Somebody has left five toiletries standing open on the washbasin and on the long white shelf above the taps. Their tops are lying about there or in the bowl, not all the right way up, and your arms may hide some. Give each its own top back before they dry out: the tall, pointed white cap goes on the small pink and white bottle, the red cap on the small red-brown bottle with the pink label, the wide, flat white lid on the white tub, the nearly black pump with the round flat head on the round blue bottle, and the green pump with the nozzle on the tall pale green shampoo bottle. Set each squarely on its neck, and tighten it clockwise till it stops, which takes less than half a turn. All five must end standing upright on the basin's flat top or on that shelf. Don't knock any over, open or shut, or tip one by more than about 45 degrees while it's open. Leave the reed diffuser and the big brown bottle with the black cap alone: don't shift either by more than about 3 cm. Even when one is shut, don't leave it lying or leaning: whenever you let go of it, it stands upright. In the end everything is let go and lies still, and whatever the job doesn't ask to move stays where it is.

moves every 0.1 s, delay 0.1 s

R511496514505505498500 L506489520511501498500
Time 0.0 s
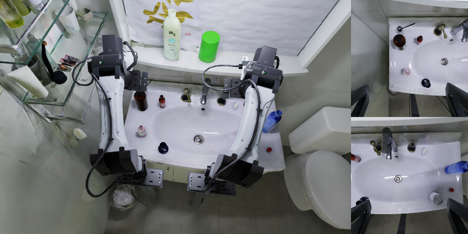C561 R564654361506589546600499490098 L463651371507589546599498488098

R522492528510509496500 L512479540522503496500
R538492546514515495490 L525471556532506493500
R550493559517519494490 L538466563539510491500
R560493567519523494478 L547459564544512489500
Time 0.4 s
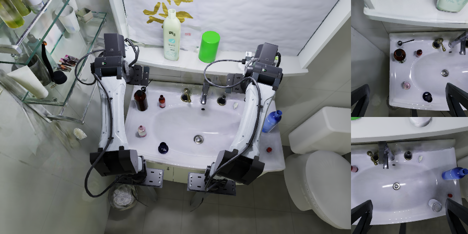C561 R571654371513584552598497481089 L467648383511577562599499484098

R565491570522524493483 L550453564547512488500
R566491569523523493481 L550450560548511487500
R566490566524522492490 L549448555549511486500
R558493557520518493494 L545459544543510487500
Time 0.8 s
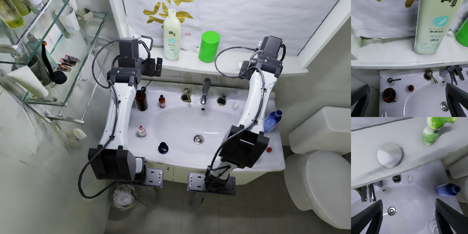C561 R585658390526577558593497463065 L479645398524553582596499473098

R551497550517515493500 L542467535538509488500
R537494534513511494500 L533476525528507491500
R526491522510508495500 L525483518520506493500
R517486512508505496500 L514482510514504495500
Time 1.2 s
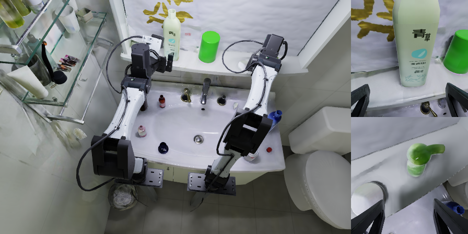C561 R597663404536570562587499451063 L490643408534526590594501465098

R513485507507504497500 L509482505510503496500
R511488505505503498500 L507486502507502497500
R510491503504503498500 L507491501504502497500
R509491503503503498500 L506494500503502498500
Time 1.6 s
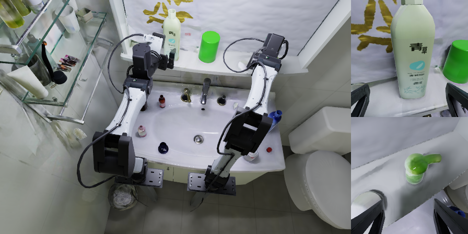C561 R599661405538567564586499450063 L492640410535517592593502464098

R509492503503503498500 L506496500502502498500
R507493503503502499500 L505498500
R505497501 L503500500
R502499501 L502502500
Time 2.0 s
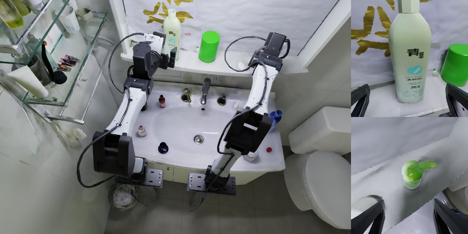C561 R601659406540565565585500448063 L493638410536515592593502463098

L501502500
hold
hold
hold
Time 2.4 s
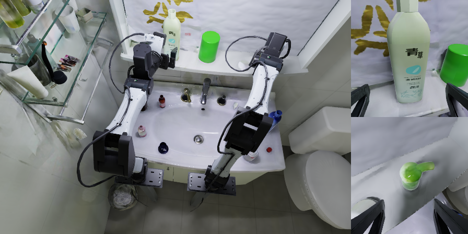C561 R601659406540564565585500448063 L493639410537515592593501463098

hold
R500500504500494499500 L501501506
R500500508500488498500 L503501512500498500500
R509507512500486497500 L508502523
R517513515500487497500 L512497531500498500500
R517521520500490498500 L512490535502498500500
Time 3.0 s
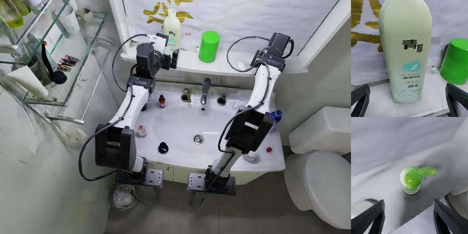C561 R604660408537564568588499453063 L496644414538519590592500461098

R513524524499492499500 L510486534504497500500
R507520523500494500500 L506486527504497500500
R504514520501495500500 L504488522504497500500
R502506513501496499500 L501486514504497499500
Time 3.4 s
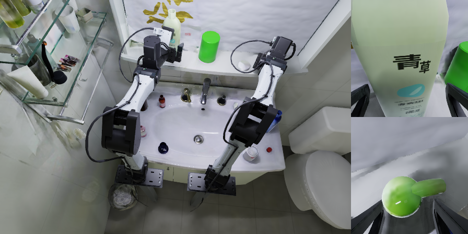C561 R609669414533566568590498457063 L500645424539520590592500461098

R500501509501497499500 L499485510504497499500
R499498506501497499500 L497484506504497499500
R498499504501497499500 L496484505504497500500
R497500503 L496485504503497500500
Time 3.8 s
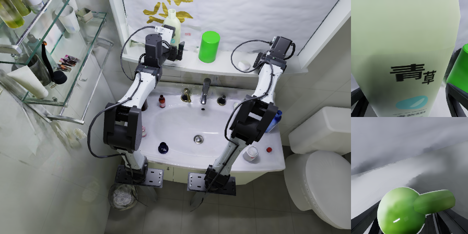C561 R610670416533565568590498457062 L501645427539519590592500461098

R497502502 L496486504503497500500
R496502502 L496487504503497500500
R496503502 L496488504503497500500
R496503501 L497490503502498500500
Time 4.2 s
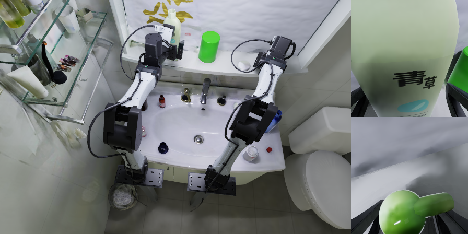C561 R610670417533564569591498458062 L501643427537518591592501462098

R497503501 L498494502
R498503500
R498503500 L499502500
R498503500 L500503500
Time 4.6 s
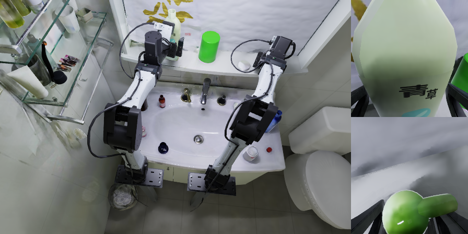C561 R609669417532564570591498460062 L500641428536516592593501463098

R499503500 L500502500
R500503499 L500502500
R500503499 L500502500
R500502499
R500501500
hold
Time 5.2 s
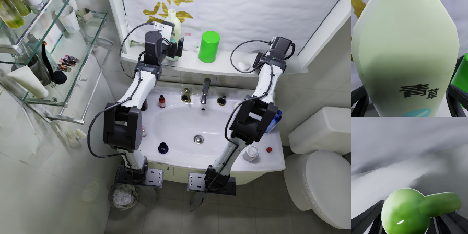C561 R609670417532564570592498460062 L500642428536516592593501463098

hold
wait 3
R500500500500500500460 L500500500500500500460
R500500500500500500460 L500500500500500500460
R500500500500500500471 L500500500500500500460
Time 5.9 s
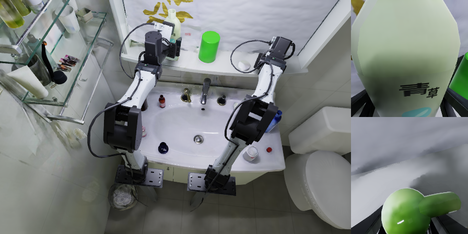C561 R609670417532564570592498460034 L501642428537517591593501463071

R500500500500500500481 L499500500500499500460
R500500500500501500481 L499500500500500500460
R500500500500501500481 L499500500500500500460
hold
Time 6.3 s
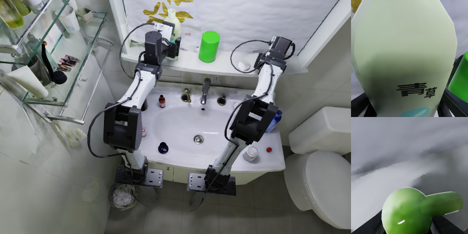C561 R609670417532564570592498460034 L501642428537517591593501463071

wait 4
R501501499499500501490 L500501500
R500501498 L501502499
R498502496497500502490 L501503499498500500490
R495503494496500503490 L501504498496500501490
R492493491495499503490 L504494495496502499490
R489483490494498504490 L508483492495504498490
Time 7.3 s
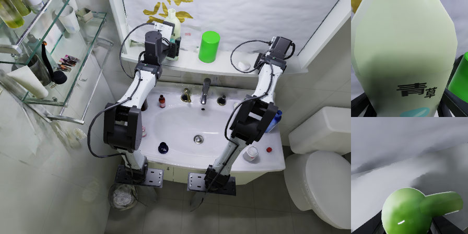C561 R609671417531565569592498460035 L501642428537518591593501463071

R477467482494495504490 L521472478495511493490
R465457476495493504490 L534461464496516489490
R446454463495489504490 L551458445497524484490
R430445454496486504490 L563457429497530482490
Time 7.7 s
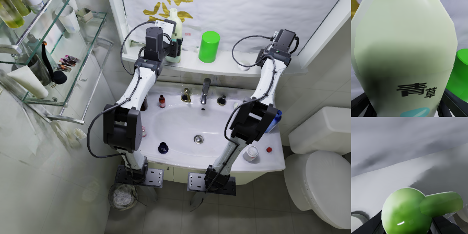C561 R603663412527571565593499462035 L506641423544527586590492456071

R423435447500483503490 L567465425501532484490
R422433445503482503490 L563473429506532487490
R423440444504481503490 L558489441512529494490
R424447445504481504490 L555498452518527498490
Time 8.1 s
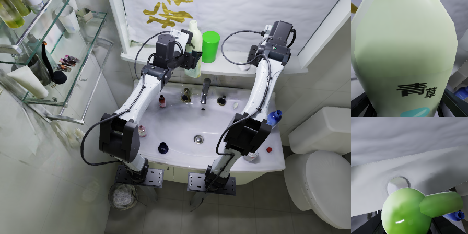C561 R585645399517570570597501475035 L525644405567530568574480436071

R424453449505479504490 L554507461524525501490
R424456451507478504490 L553512467529524503490
R428467459506477505490 L546511476529520503490
R432477467505477505490 L539510484527517502490
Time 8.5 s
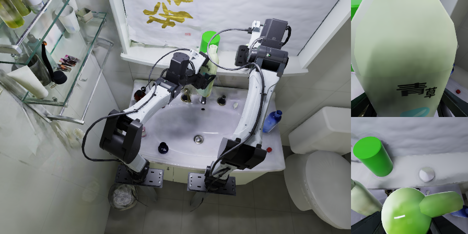C561 R560629384499564577600506496034 L543664392579536549556490418071

R447490478502481505490 L526491492524512498490
R460499485500485504490 L517473498522508494490
R476502489499490503490 L511460500520505491490
R485501490499494502490 L509457500518504490490
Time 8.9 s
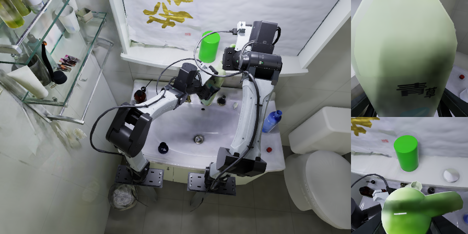C561 R548627381485563576599510511034 L548672390581538545549499413071

R490497490501495501490 L508460499515504490490
R492497490501496500490 L507463498514504491490
R492496490501496500490 L507463498513504491490
R492495490501496500490 L507464498513504491490
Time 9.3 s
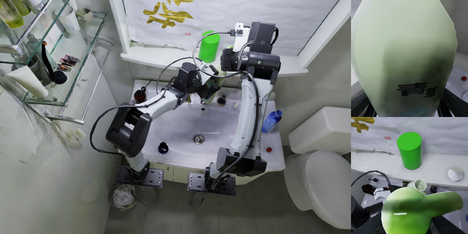C561 R547628380484563576599511512034 L548671390581537546549501413071

R493495491501497500490 L507465498512504491490
R495497494 L506468498511503492490
R497498497 L504472498509502493490
L502477499507501495490
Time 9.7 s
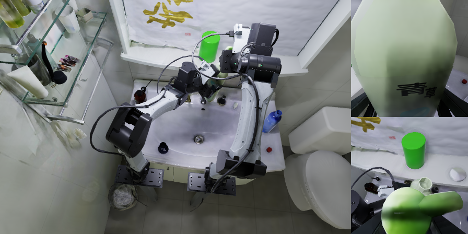C561 R546626378482562576598511514034 L550667390584531545547504412071

L500484500505500496490
L499493501503499498490
L499500502
L499504502
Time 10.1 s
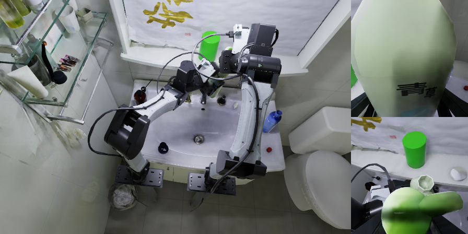C561 R545626378482563576598511515034 L550661389585524546546507411071

L499504502
L499504502
L499504502
L499504501
R501501501 L499504502
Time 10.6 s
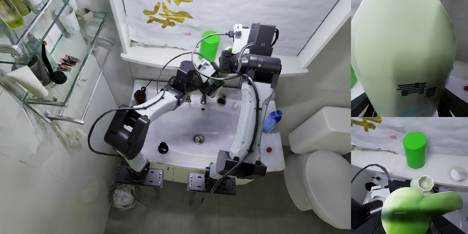C561 R545626378482562576598511515034 L550661389585524546546508411071

R501501501 L499504501
R501501501 L500503501
R501502501 L500503501
L500503500
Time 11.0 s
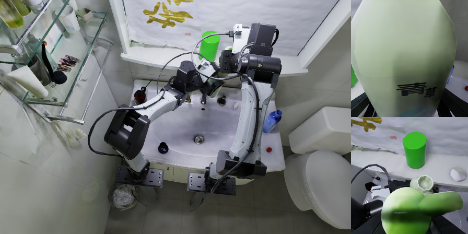C561 R545626378482562576598511515034 L550661390585524547547508412071

L500503500
L500503500
R502499506501499501490 L500502500
R503497512503498502490 L500502500
R510497523504499503490 L500502500
R517494531505500503490
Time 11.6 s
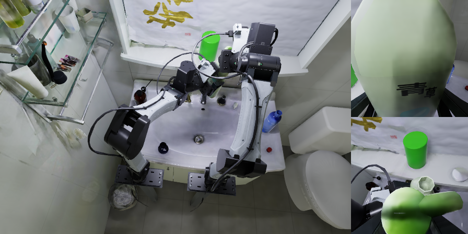C561 R545627379480563575598512516034 L550662390585525547547507412071

R519495531505500502490
R516497527505500502490
R509500515504499501490
R504499507504499501490
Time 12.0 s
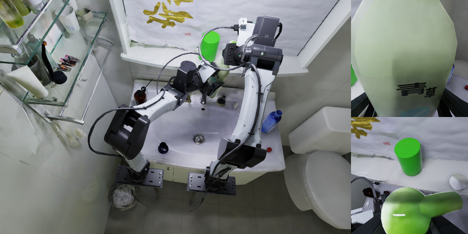C561 R550629388480562576598515514034 L550662390585525547547507412071

R502499503503499501490
R502499501
R502495500
R502495499
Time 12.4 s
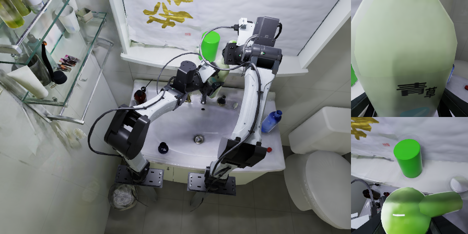C561 R550630390478561576598516515034 L550662390585525547547507412071

R502496499
R502496499
R500496498
R500496498
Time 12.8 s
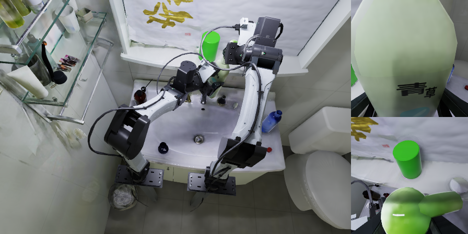C561 R551629390478560577598516515034 L550662390585525547547507412071

R499497498
R500498498
hold
hold
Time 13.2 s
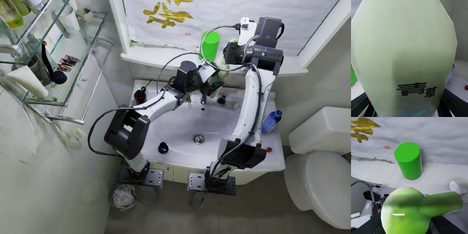C561 R551628390478559578598516516034 L550662390585525547547507412071

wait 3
R500501502500500499490
R501501503501500499490
R500505503
R500508503
R499508502
